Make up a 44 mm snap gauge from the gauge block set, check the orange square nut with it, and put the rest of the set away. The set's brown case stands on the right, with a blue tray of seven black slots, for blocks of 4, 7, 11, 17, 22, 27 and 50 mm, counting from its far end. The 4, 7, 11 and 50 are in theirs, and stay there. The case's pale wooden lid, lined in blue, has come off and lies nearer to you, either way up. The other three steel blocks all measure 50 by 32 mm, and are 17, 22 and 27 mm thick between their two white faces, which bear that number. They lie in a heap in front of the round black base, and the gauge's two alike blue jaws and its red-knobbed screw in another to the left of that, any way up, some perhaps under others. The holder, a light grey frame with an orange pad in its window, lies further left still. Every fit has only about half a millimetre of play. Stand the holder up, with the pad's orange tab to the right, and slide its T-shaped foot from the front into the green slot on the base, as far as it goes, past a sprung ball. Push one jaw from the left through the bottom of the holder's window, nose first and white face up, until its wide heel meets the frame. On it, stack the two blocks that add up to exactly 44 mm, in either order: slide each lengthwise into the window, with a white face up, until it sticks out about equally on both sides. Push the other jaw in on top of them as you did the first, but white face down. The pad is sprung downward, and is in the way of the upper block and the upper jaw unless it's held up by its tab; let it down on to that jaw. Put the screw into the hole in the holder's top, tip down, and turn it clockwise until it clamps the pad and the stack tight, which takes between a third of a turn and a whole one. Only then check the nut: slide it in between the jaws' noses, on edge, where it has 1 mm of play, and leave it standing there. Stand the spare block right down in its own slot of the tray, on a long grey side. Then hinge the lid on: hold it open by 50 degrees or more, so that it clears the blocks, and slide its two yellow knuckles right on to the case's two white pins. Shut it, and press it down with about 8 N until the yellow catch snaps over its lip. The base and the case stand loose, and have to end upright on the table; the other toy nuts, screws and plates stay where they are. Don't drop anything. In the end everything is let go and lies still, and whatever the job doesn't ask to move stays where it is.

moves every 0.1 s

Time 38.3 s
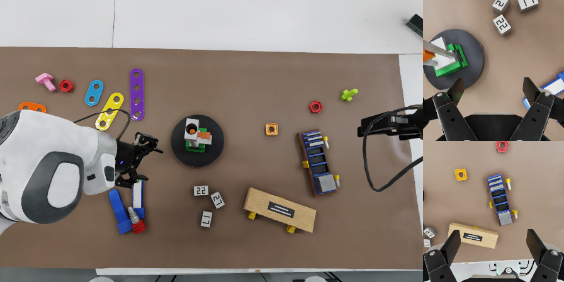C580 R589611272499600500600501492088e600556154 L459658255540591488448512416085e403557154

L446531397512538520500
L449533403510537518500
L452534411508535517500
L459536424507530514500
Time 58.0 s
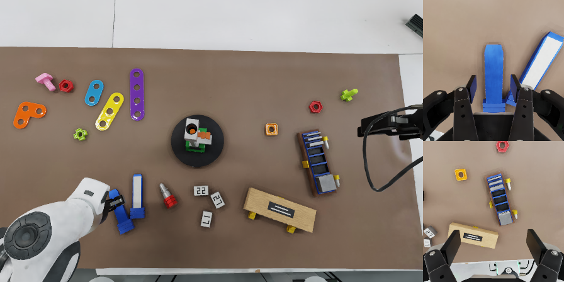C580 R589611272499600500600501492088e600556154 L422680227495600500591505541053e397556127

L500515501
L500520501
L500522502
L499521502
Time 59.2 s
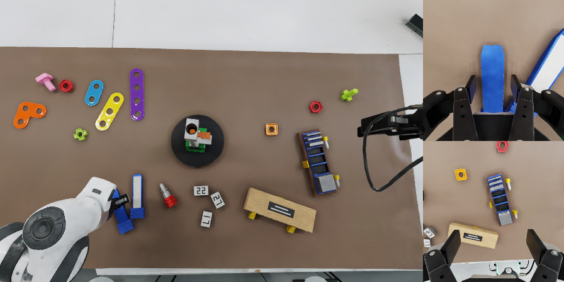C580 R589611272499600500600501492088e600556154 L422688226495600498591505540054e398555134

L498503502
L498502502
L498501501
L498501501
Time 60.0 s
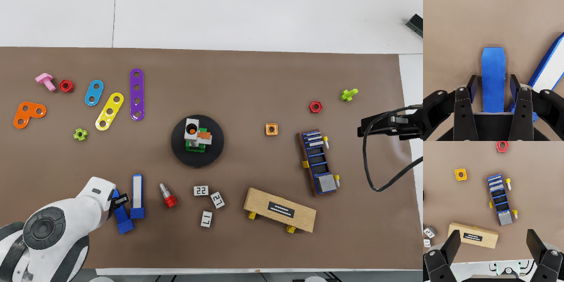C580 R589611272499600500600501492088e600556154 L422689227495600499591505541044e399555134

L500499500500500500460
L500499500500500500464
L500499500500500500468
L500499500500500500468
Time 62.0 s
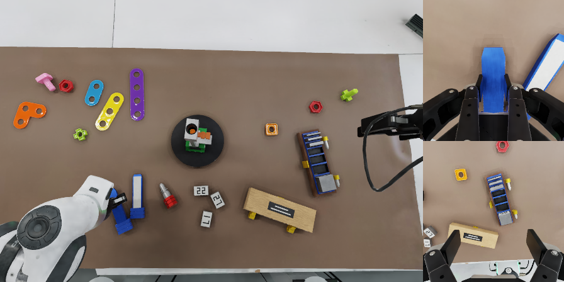C580 R589611272499600500600501492088e600556154 L421684227494600499591506541032e398555132

L496456503501507499490
L492462506500515499490
L488468510499522498490
L483478515498530498490
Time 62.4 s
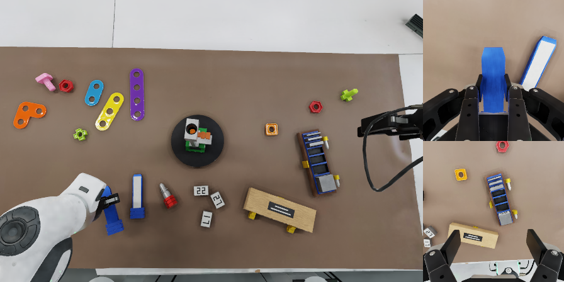C580 R589611272499600500600501492088e600556154 L419675230494600500596505528032e396556127

L481485520498536498490
L480492524497541498490
L480497527497545498490
L481502530496546498490
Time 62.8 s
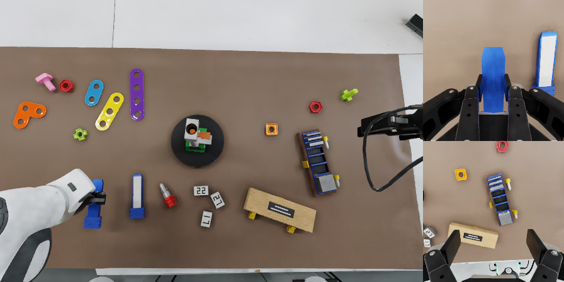C580 R589611272499600500600501492088e600556154 L411672236497600501599504489032e394556129

L482505533496547499490
L482506535497547499490
L482506537498547499490
L484509536498543499490
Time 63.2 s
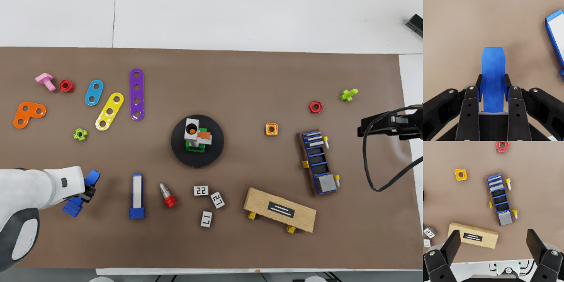C580 R589611272499600500600501492088e600556154 L403674244498600500584502446032e394555137

L486512534499540499490
L491516529499533498490
L495520525499527498490
L500522519499519498490
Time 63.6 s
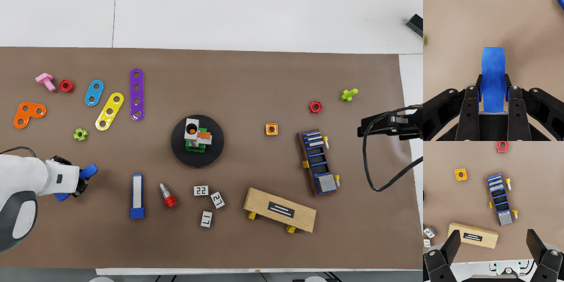C580 R589611272499600500600501492088e600556154 L397678250497600500562502422032e395556145

L505523515499513497490
L508521512500507496490
L510518510500504496490
L511514509500503496490
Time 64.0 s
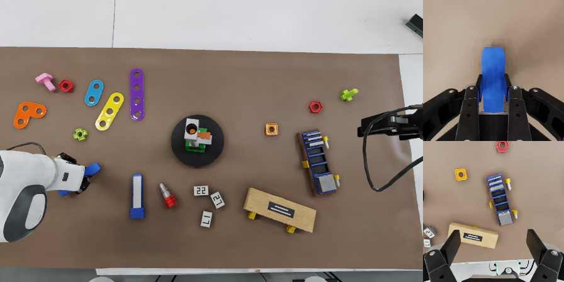C580 R589611272499600500600501492088e600556154 L396685252496600499557502418032e397557151

L511512507500502496490
L511509507501502496490
L511507507501501495490
L511506506501501495490
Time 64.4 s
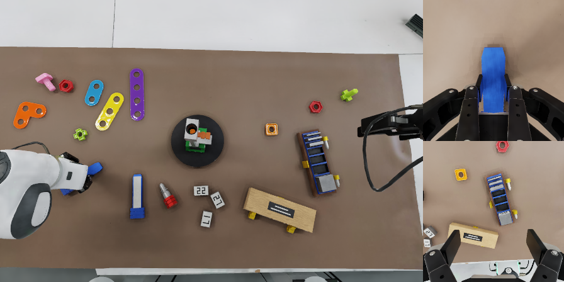C580 R589611272499600500600501492088e600556154 L396687252495600499556502417032e397557153

L510504505500501495490
L510503504500502496490
L510502504500502496490
L510502505501502496490
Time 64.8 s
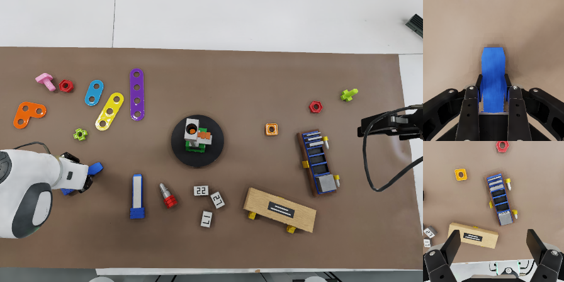C580 R589611272499600500600501492088e600556154 L396688252496600499556501417032e398557154

L510502505501501496490
L509502504501501496490
L506501503
L503500502
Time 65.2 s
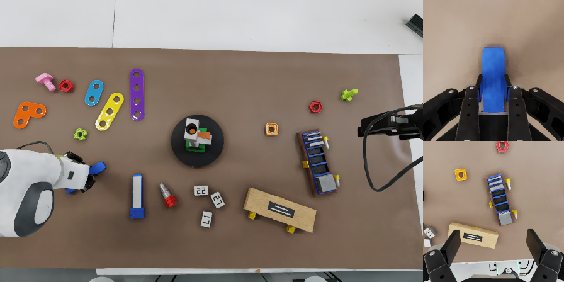C580 R589611272499600500600501492088e600556154 L398688253499600500555500416032e398557154

hold
hold
hold
hold
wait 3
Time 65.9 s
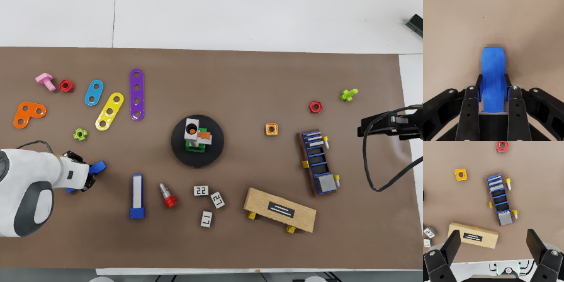C580 R589611272499600500600501492088e600556154 L399688254500600500555500417032e398557154

L500500500499500500516
L500500499499500500516
L500500499499500500516
L500501499499500500509
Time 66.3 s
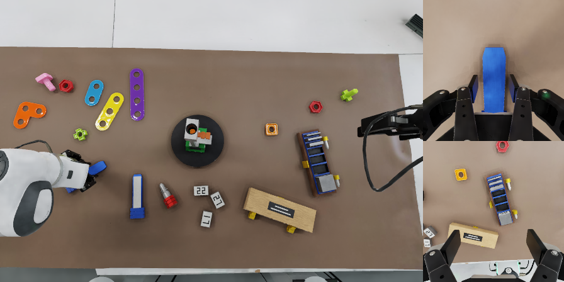C580 R589611272499600500600501492088e600556154 L399688254500600500555500417048e398557155

L500499498
L500497497
L500491498
L500485498
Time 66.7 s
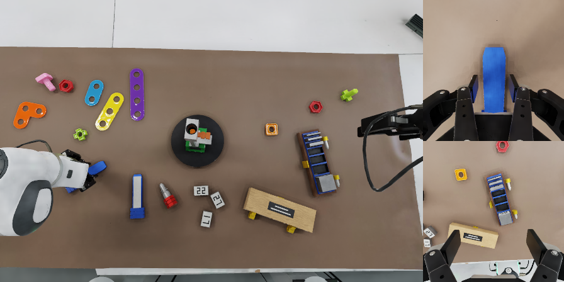C580 R589611272499600500600501492088e600556154 L399687254500600500555500417048e398557154

L503478495501497500500
L506472490502495500500
L515469480504489500500
L523467472506484500500
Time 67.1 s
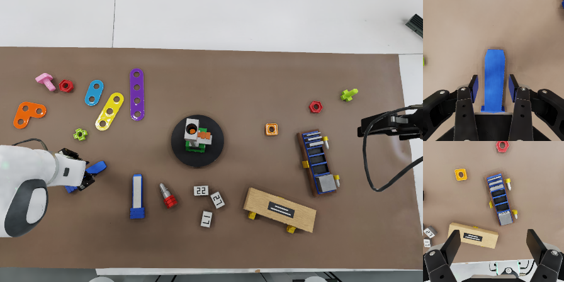C580 R589611272499600500600501492088e600556154 L401682255501600501560500420048e397557151

L534472459509476501500
L539478448511471501500
L545484439513466500500
L547489436516463499500
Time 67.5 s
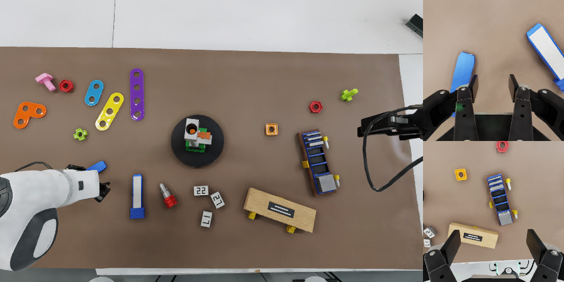C580 R589611272499600500600501492088e600556154 L416677245501600507581503441048e395556137

L546492435518461498500
L542493436519460498500
L534497442518463498500
L527500449517466498500
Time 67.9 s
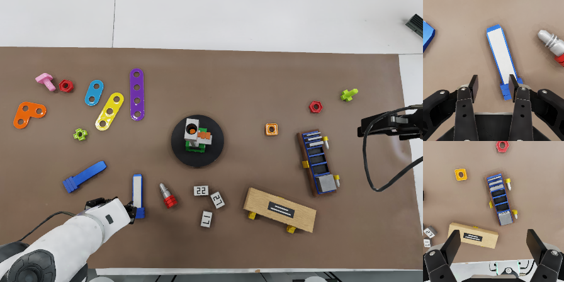C580 R589611272499600500600501492088e600556154 L434676228500598520597505476048e394557119

L517505460515471498500
L511510469513475497500
L502513480511482498500
L495515488509487498500
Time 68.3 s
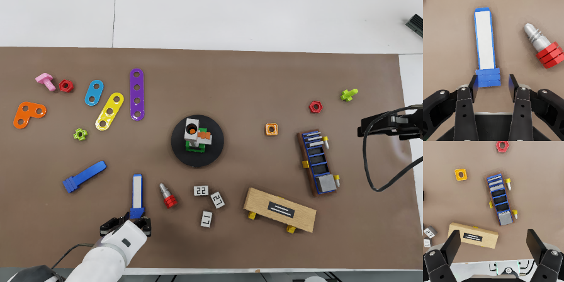C580 R589611272499600500600501492088e600556154 L443678219497596529600503498048e395560110

L489513495506491499500
L486511498505493500500
L487507499504495501500
L489505499504496501500
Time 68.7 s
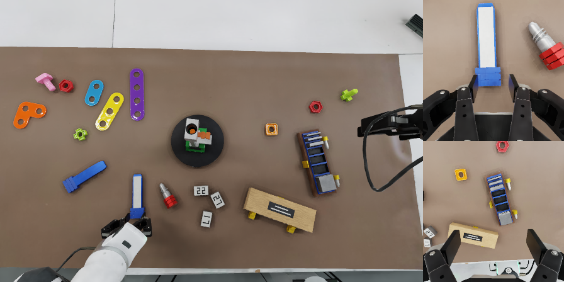C580 R589611272499600500600501492088e600556154 L442680218497595531600502502048e397560109

L490505499503497501500
L490504499503497501500
L490505499503497501500
L490505499503497501500
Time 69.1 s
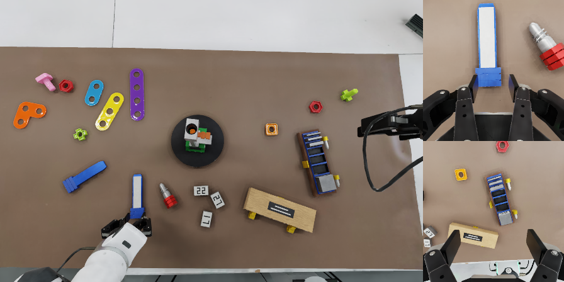C580 R589611272499600500600501492088e600556154 L442681218497595531600502503048e397560109

L490504499503497501500
L492502499
L495499500
L497497500
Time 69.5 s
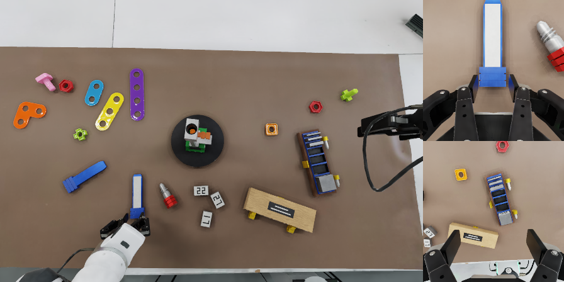C580 R589611272499600500600501492088e600556154 L440683218496595532600503505048e398560108

L498495500
L498495500
L498496500
L498498499
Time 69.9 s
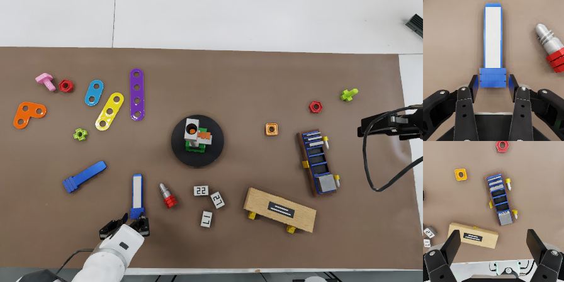C580 R589611272499600500600501492088e600556154 L440681218496594534600502505048e398561107

hold
hold
hold
hold
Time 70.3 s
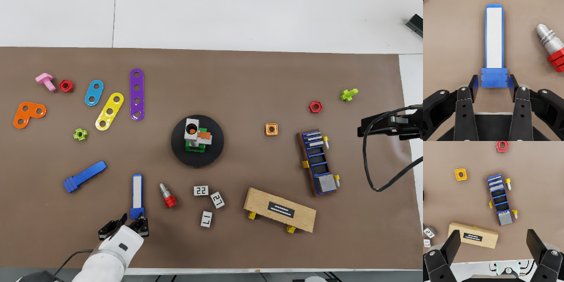C580 R589611272499600500600501492088e600556154 L439681218496594534600503505048e398561106

hold
L501502500499500500520
L502504500499500500520
L502509501499500500519
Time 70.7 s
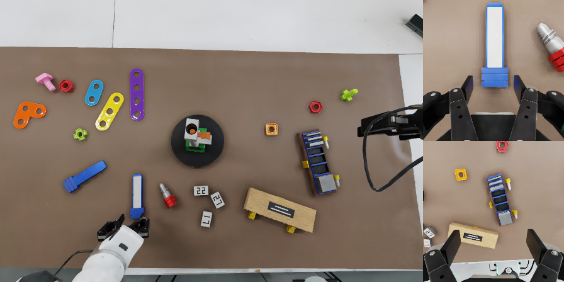C580 R589611272499600500600501492088e600556154 L439681218495594534600503505065e398561106

L502514502499500500505
L502519503
L502523506
L503524507
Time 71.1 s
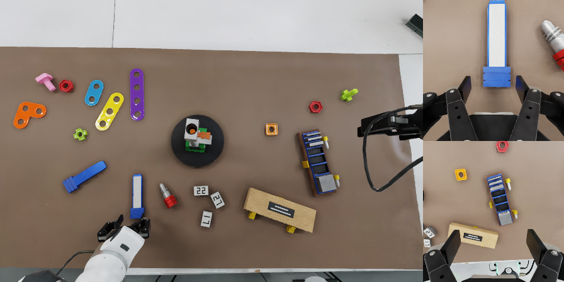C580 R589611272499600500600501492088e600556154 L438684218494593535600505505067e399561107

L504524507
L505521506498501498500
L506518506498501498500
L506514505498500498500
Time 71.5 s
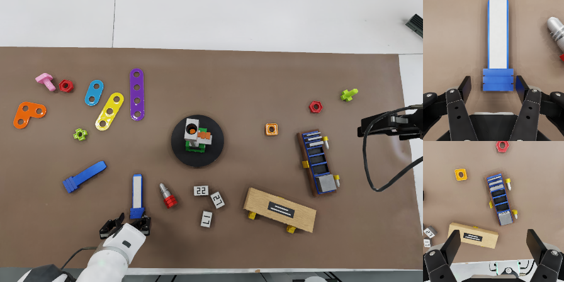C580 R589611272499600500600501492088e600556154 L438687218494593535600505505067e402559111

L506511504498500498500
L507509504498500497500
L507508505498500497500
L507508505498500497500
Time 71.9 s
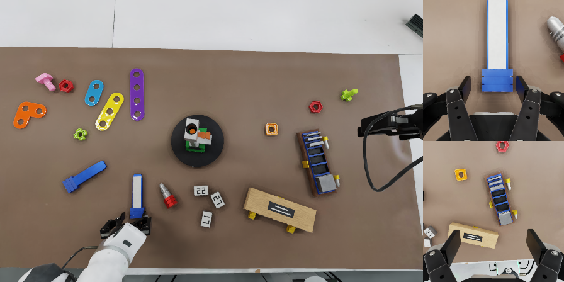C580 R589611272499600500600501492088e600556154 L438688219494593535600504505067e403559113

L505509504498500498500
L504508503
L504505502
L503502502
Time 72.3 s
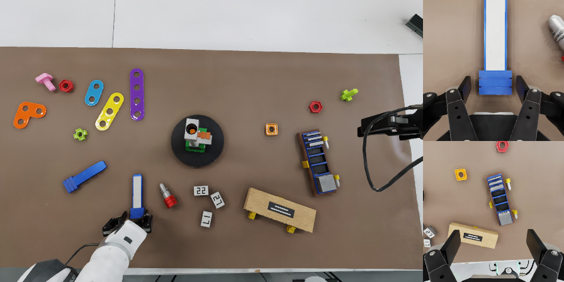C580 R589611272499600500600501492088e600556154 L439690219496594534600503505067e404558116

L502499501
hold
L499498500
L498498499
L498499499
L498499499
L498499499
L498498499
L497498499
L497498499
L497498499
L497498499
L497498499
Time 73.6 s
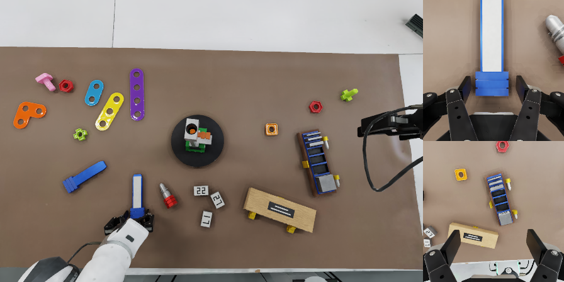C580 R589611272499600500600501492088e600556154 L440690219496594533600503505067e404558118

L498498500
L498498500
L498498500
L498499500500500500460
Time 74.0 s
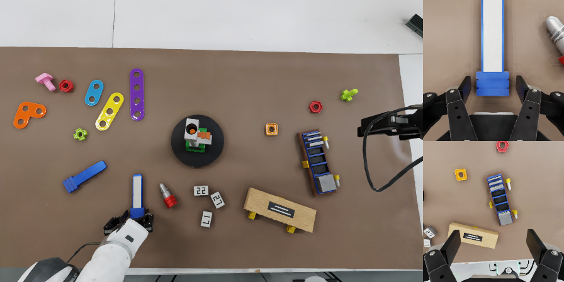C580 R589611272499600500600501492088e600556154 L439690220496594533600503505066e404558117

L499500499500500500460
L499501499500501500460
L499501499500501500460
L499501499500501500460
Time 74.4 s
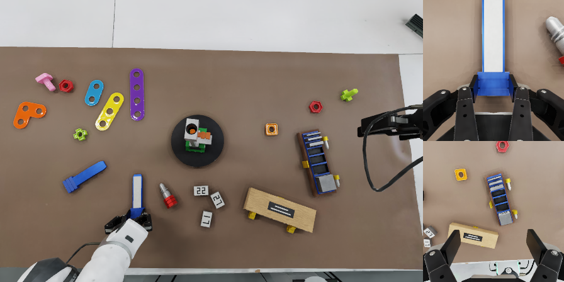C580 R589611272499600500600501492088e600556154 L439690220495594533600503505046e404558117

L500501499500500500460
L500501499500500500460
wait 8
L500499499
L500496499
L500490499
L500483500
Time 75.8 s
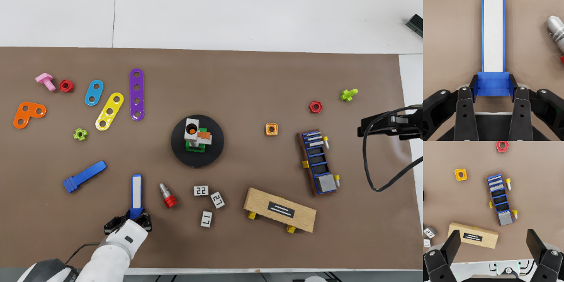C580 R589611272499600500600501492088e600556154 L438689219495594533600504505046e403558116

L502475504499503499490
L504467509499506499490
L507463519498512499490
L510462527496517499490
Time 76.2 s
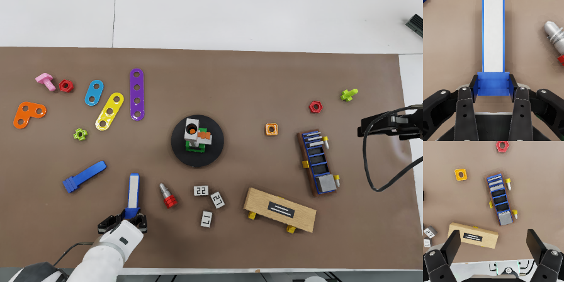C580 R589611272499600500600501492088e600556154 L437683221495594533600506497046e399559112

L513466539494524498490
L514472548492530499490
L516480556490536498490
L518489563489539499490
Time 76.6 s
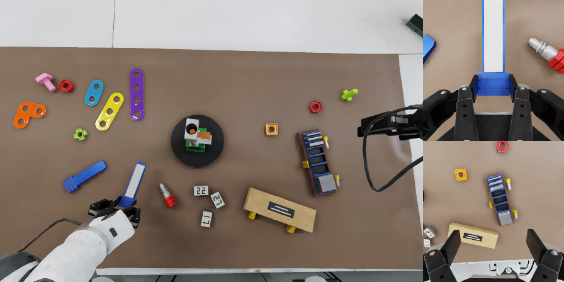C580 R589611272499600500600501492088e600556154 L436673232504595530593508465046e394558117

L520495569489541498490
L520499574490542499490
L519499576491543498490
L519498577493543498490
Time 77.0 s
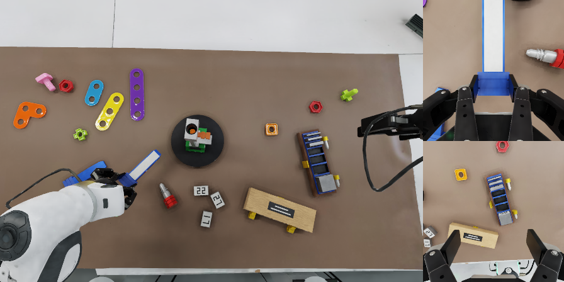C580 R589611272499600500600501492088e600556154 L438670249515597519568503427046e394556136

L519497578495543496490
L519496579497543495490
L520496577498542494490
L521497576499542493490
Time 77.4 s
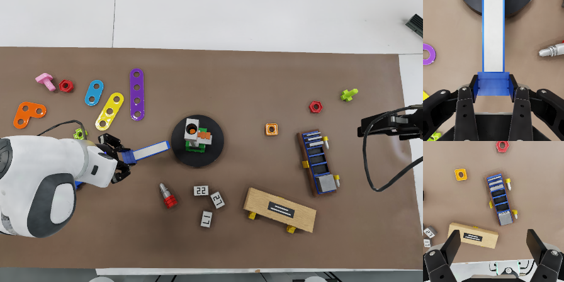C580 R589611272499600500600501492088e600556154 L439667266525597507530500404046e402557153

L525501570500537493490
L527505564500532493490
L531509552500525493490
L535512542499520494490
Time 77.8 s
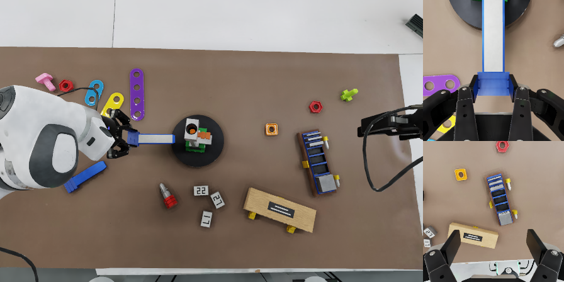C580 R589611272499600500600501492088e600556154 L442667280529596500498500400046e408562168

L537513530499513494490
L537513521499508495490
L532511515499504495490
L528508512499502495490
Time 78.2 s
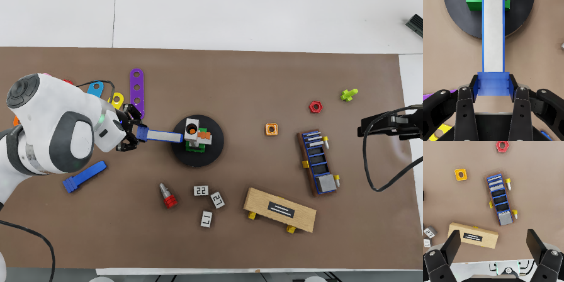C580 R589611272499600500600501492088e600556154 L448670283529596497489500401046e412565174

L522505512499501495490
L519504512499500495490
L518504512499500495490
L518504512499500495490
L517505512499500495490
